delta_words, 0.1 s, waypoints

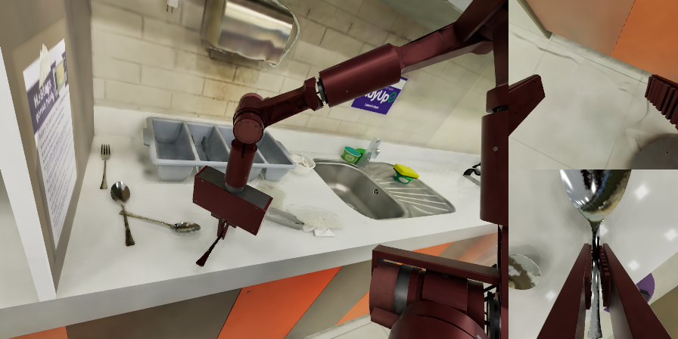R 61 449 417, 7 99 13, 92 -2 -38, 6. L -491 929 -124, -38 85 37, 70 0 72, 92. Base. Head -49 40. Camera 491, 16 51 84, 95 -30 0

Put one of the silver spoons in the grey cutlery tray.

R left 10 up 30 away 20 cw 1 tipleft 1 close 6 L right 0 tipaway 0 B500500500 E502500
